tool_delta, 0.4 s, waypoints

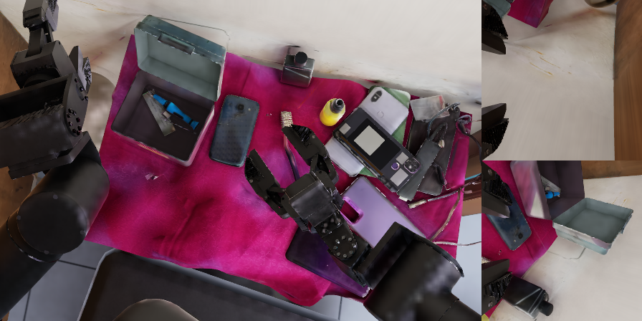R 48 963 179, -45 48 75, 81 -14 57, 53. L -244 799 310, -8 67 74, -27 -73 63, 62. Camera 1060, 0 99 15, 100 0 0

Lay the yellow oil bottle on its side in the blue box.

R444592462468536526501 L500500500500500500501
